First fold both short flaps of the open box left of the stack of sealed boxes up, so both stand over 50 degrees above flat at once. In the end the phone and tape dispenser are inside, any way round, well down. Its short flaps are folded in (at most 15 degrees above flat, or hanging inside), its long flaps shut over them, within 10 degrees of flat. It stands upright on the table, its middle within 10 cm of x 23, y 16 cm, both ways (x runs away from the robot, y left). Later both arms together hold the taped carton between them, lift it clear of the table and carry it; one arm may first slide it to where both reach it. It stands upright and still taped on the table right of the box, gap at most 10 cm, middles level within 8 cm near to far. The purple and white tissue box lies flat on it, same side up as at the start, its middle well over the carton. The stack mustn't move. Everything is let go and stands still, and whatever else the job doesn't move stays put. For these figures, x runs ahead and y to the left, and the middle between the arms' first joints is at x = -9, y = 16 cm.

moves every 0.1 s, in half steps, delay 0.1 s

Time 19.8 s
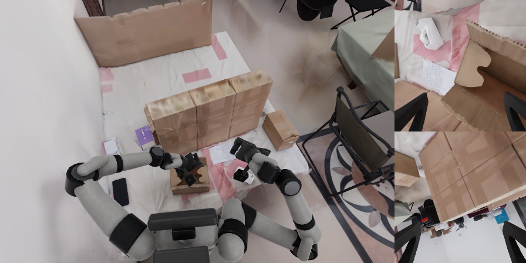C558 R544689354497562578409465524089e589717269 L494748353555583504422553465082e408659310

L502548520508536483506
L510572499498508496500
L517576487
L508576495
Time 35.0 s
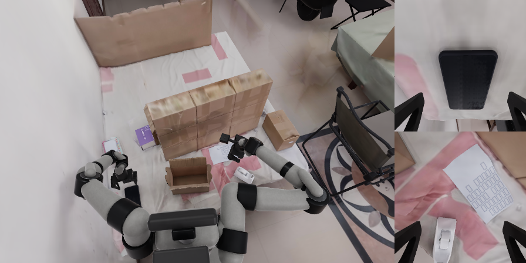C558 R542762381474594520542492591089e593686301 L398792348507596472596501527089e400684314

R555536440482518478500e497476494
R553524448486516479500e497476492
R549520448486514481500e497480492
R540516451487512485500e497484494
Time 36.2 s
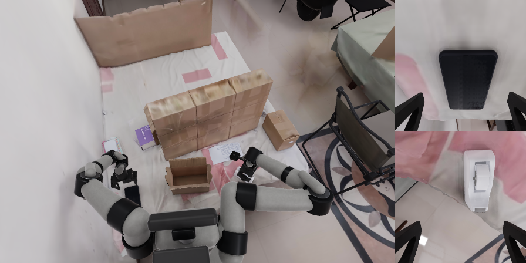C558 R560773358499600499558501582089e592682299 L398792348507596472596501527089e400684314

hold
R498526520500498498490
R498550544500496498490
R486568545498496504486
R485570535496498506491
R486564523
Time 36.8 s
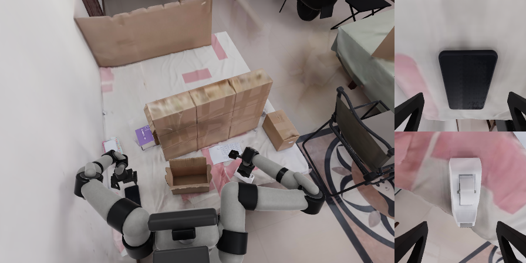C558 R560783368502600501555499583070e592694302 L398792348507596472596501527089e400684314

R489560507
R488562495e489534509
R492562495e489532509
R497530508
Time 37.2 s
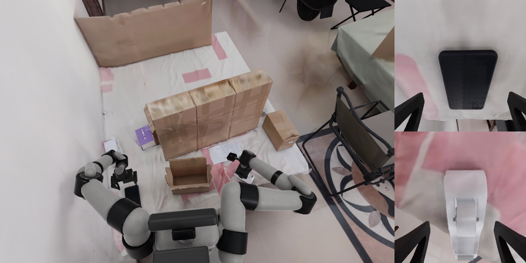C558 R559795366500600497556502583070e590703304 L398792348507596472596501527089e400684314

R497504516
R499498510502498500460
R499498510502498500460
R499498508502500500460
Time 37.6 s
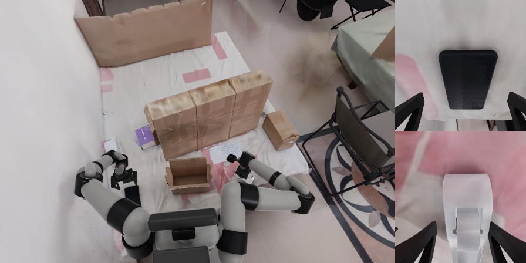C558 R560797367501600498556501583049e590705305 L398792348507596472596501527089e400684314

R496500504502500500460
R496500502500500500460
R496500502500500500460
R496460502
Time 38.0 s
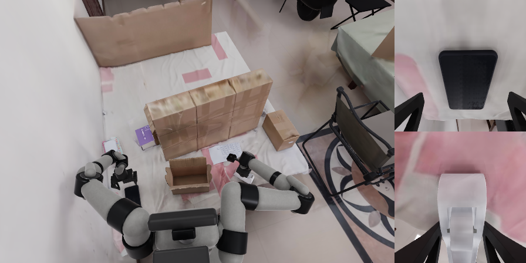C558 R560797368501600499556500583044e590703305 L398792348507596472596501527089e400684314

R498420502
R505390508
R517386515504500496490
R514432505
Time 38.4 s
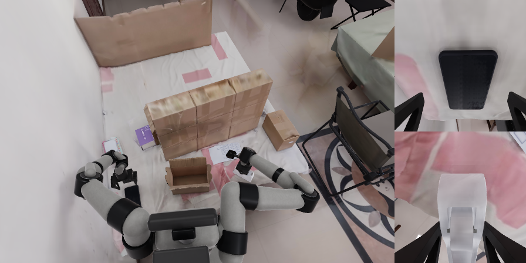C558 R558780368499600499555501583044e591696304 L398792348507596472596501527089e400684314

R510476499
R506498497
R504500496
R504500494
R504500494
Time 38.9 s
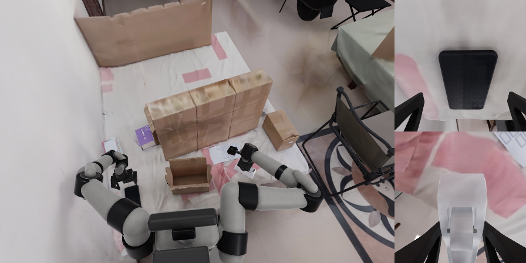C558 R559777369500600500555500583044e591691304 L398792348507596472596501527089e400684314

R504500496
R502500498
hold
hold
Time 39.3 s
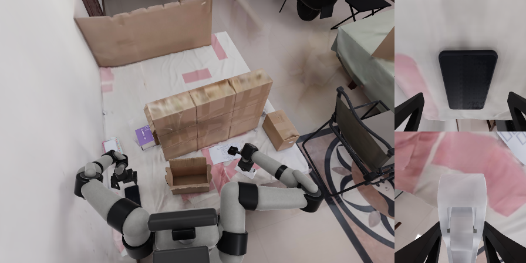C558 R559777368500600499555501583044e591691304 L398792348507596472596501527089e400684314

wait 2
R474460496500490500490
R449418490500480500490
R436390499504476500490
R447386508508476497490
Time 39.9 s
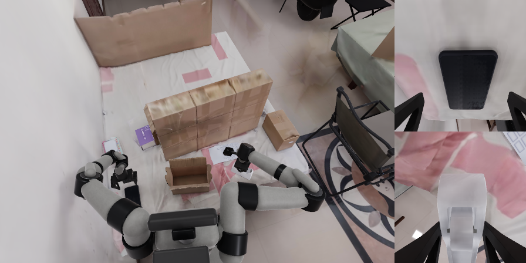C558 R550765365499600497546503589044e591686303 L398792348507596472596501527089e400684314

R442400501506476499490e484446505
R430410494502476500490e479450510
R416424501506476501490
R405438510510474499490
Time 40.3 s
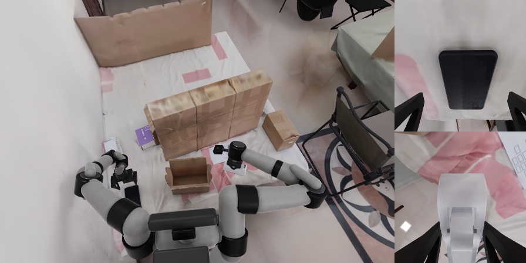C558 R538749363501600498532502595044e587679307 L398792348507596472596501527089e400684314

R384472490504472502490
R377486485502472502490
R374486489506470501490e437494575
R376488491506472501490e427488576
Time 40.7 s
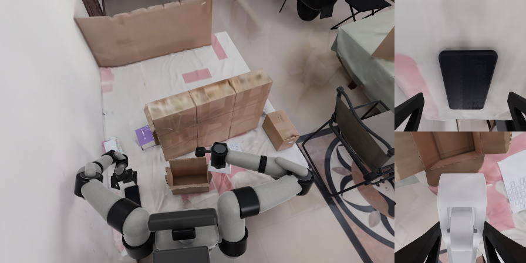C558 R515747358501600496512504599044e578680318 L398792348507596472596501527089e400684314

R380486498508472501490
R376488495506472501490
R400506493506478501490
R424520496504482502490
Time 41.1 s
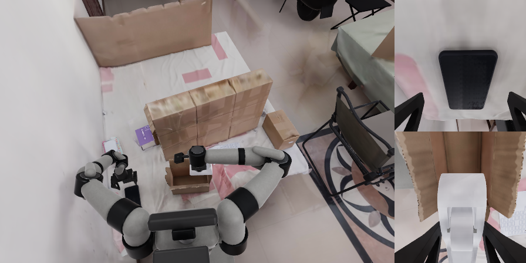C558 R492746355501600498494502600044e565681331 L398792348507596472596501527089e400684314

R466544503504492500490
R487560507
R496584504e493548507
R496598506e492552505
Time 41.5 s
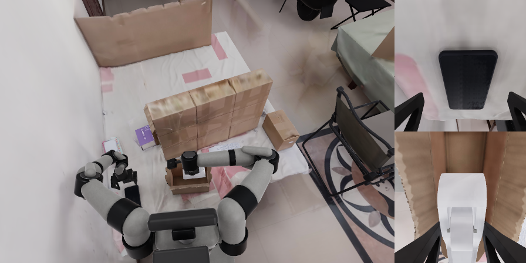C558 R489758355502600499492501600044e560689335 L398792348507596472596501527089e400684314

R496604504
R492604499
R492602503
R492600503
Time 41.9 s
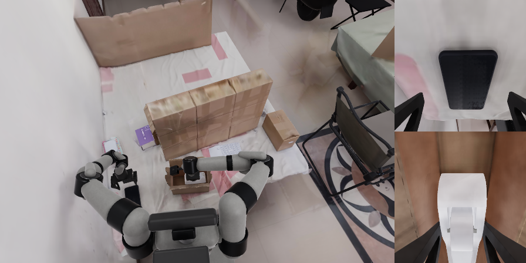C558 R489779355502600498492502600044e558701336 L398792348507596472596501527089e400684314

R494578503
R492556501
R492526505e492506503
R489506507e492494505
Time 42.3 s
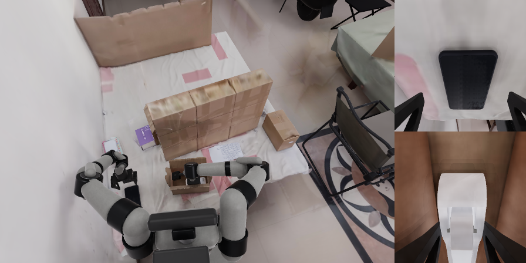C558 R489792354501600498492502600044e557708335 L398792348507596472596501527089e400684314

R493496507504498502514
R493496511504498502506
R495496510504500500505
R497498508
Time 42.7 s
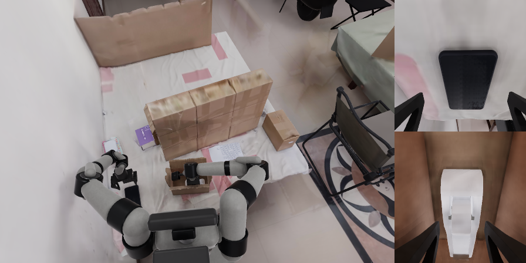C558 R488792354501600498492502600049e556708335 L398792348507596472596501527089e400684314

R497500506
hold
R500464502
R500428502
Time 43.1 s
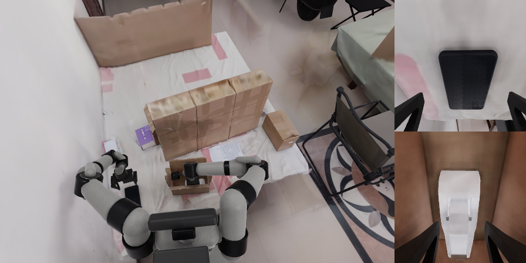C558 R488790355502600499492501600049e556706336 L398792348507596472596501527089e400684314

R498406504
R506410503
R508400497
R504386498e506404497
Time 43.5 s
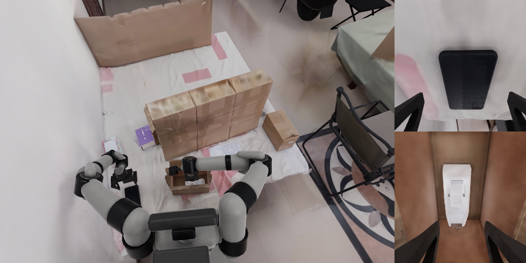C558 R487771355501600500491500600049e558694336 L398792348507596472596501527089e400684314

R520392506e518392481
R537404513502502500500
R575440516496508500493
R603470515490512499493
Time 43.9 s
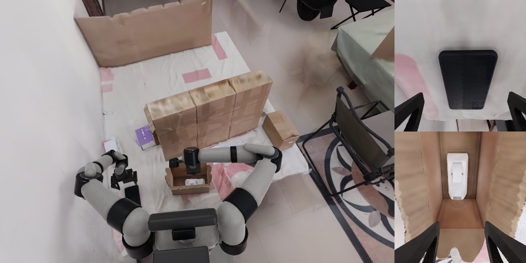C558 R493752357499600500492500600046e563676330 L398792348507596472596501527089e400684314

R627490517488516497491e562430413
R631492519488514499495e554440410
R630488525490516499492
R630490523492516499494
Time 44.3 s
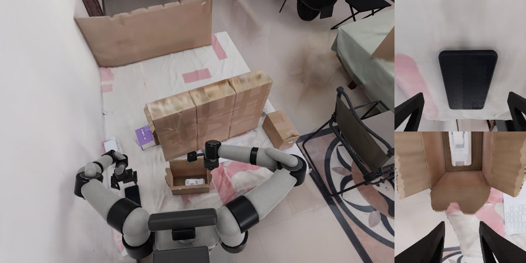C558 R514751360499600492499508600036e573666316 L398792348507596472596501527089e400684314

R629494517490514499491
R629494517488514499494
R629494517488514499492
R627494515488514499495
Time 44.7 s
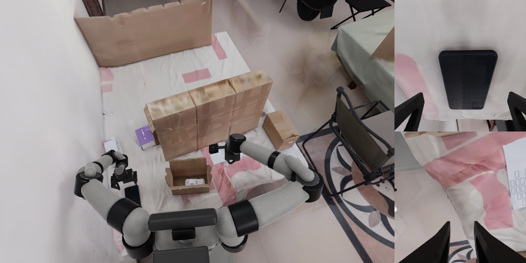C558 R542749366498599486509514599023e579662303 L398792348507596472596501527089e400684314

R578498505492510499500
R526502496
R493504491
R493504491
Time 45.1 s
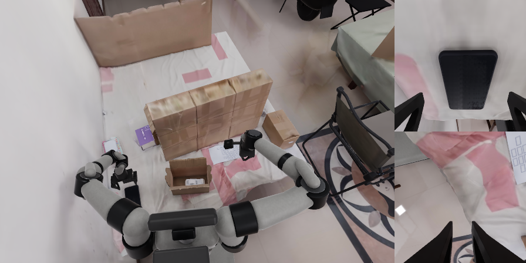C558 R553748367499599484514516598020e581661299 L398792348507596472596501527089e400684314

R495504494
R497504494
R496502496
hold
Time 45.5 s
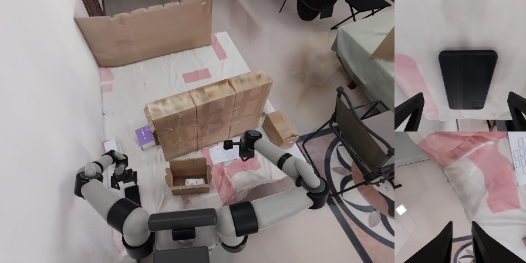C558 R553749367499599483514517598020e581661299 L398792348507596472596501527089e400684314

hold
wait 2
L502526500
L504552500
L506556499
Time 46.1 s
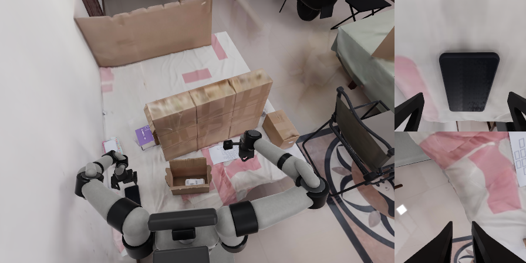C558 R553749367498598483514518598020e581661300 L398797347507596472596501528089e401686315

L508540499
L503530506e519516518
L501528508e521514518
L503514506
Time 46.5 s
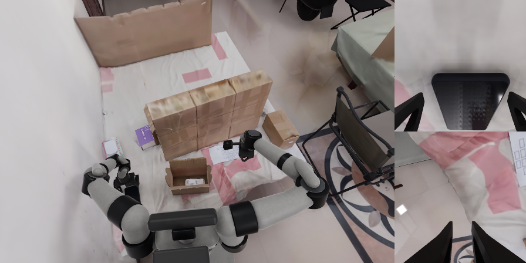C558 R553749367498598483514518598020e581661300 L398804346507595471596501528089e403692318

L503502506
L500500502500500498461
L500500502502500498461
L498502502502500500473
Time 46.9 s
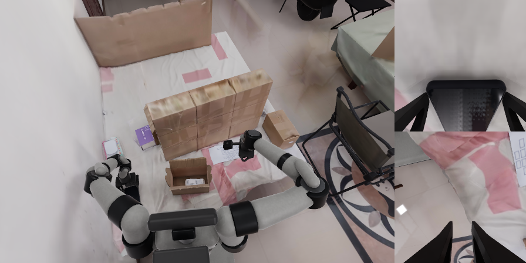C558 R553749367498598483514518598020e581661300 L399805347508595471596500527078e404692319

L502500502500500500473
L502500502500500500473
L502478500
L508454501
L518438506502512500490
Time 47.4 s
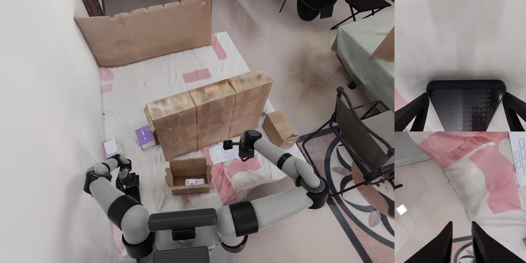C558 R553749367498598483514518598020e581661300 L402802347509595471596499527078e404690318

L513432509502524502490
L522432506500534502490
L528434506500538502490e524436502
L516458505502522500490e520456504
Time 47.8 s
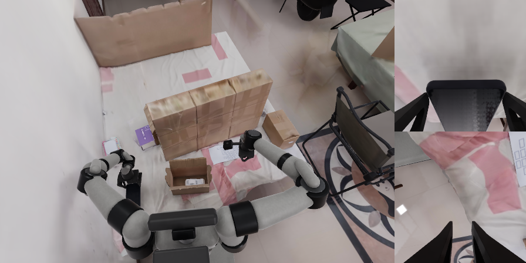C558 R553749367498598483514518598020e581661300 L406790347503595470600500507078e404681317

L503480510502508502490
L503492506
L504496502
L500496502
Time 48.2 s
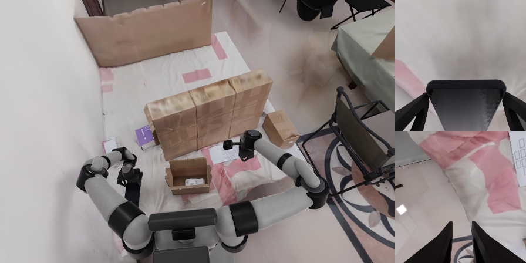C558 R553749367498598483514518598020e581661300 L406788348501596471600500504078e406677317

L500496502
L500496502
L500496502
hold
hold
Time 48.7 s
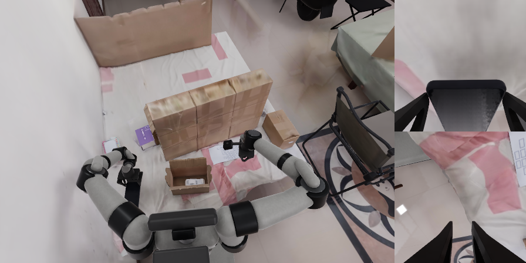C558 R553749367498598483514518598020e581661300 L406788348500596471600501503078e406676317

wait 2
L524476498502524498490
L549452494504546496490
L565438495507554493490
L556438497506554495490
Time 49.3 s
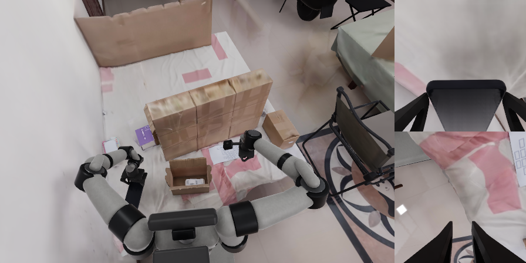C558 R553749367498598483514518598020e581661300 L416780348495596474597498476078e408669315

L553440492506554497490
L553442492506554497490e522442480
L557442493504554496490e522446478
L557440495506554497490
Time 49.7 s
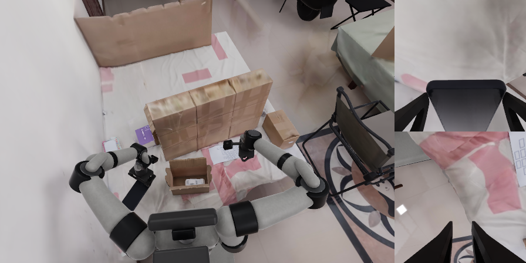C558 R553749367498598483514518598020e581661300 L426768345488597481581498441078e411658311

L565442495506554495490
L562442499506554495490
L564448503506554497490
L568450504506554497490
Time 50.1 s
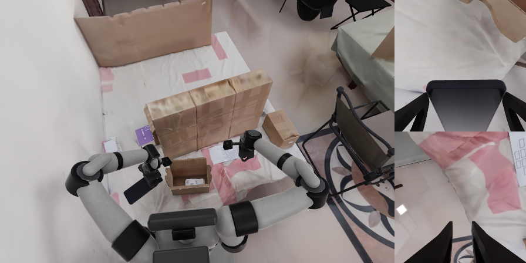C558 R553749367498598483514518598020e581661300 L439757345485598490551499414078e415649306

L580456509505546492490
L589456514505536488490
L601464521505526486490
L609470519503520484490
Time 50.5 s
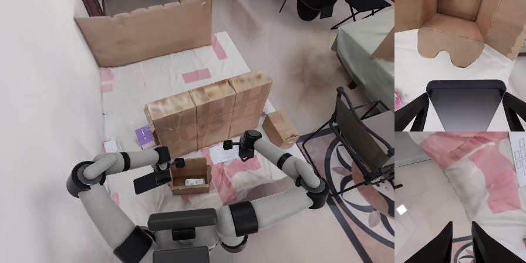C558 R553749367498598482514518598020e581661300 L454749347488599497529501404078e420644304

L616478524502516482490
L614484530502514482490
L616488528502516482490
L618490524500516482490
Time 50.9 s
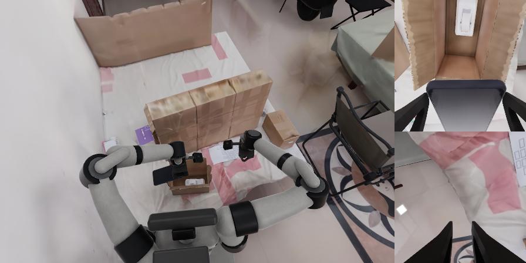C558 R553749367498598482514518598020e581661300 L479744353500600502516502401078e428645311

L597502520500514478490
L571518516500510474490
L519548508501504468490
L487568507503500462490
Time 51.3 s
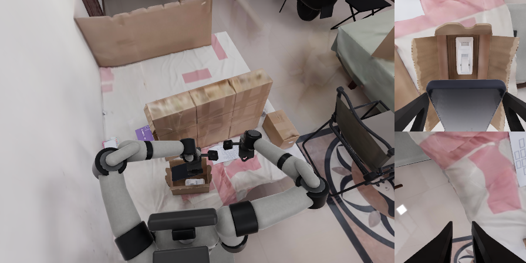C558 R553749367498598482514518598020e581661300 L496746357519598503507502400078e428650316

L464578495499496464490
L468570495499498466490
L478558498503500466490
L476558498503498466490
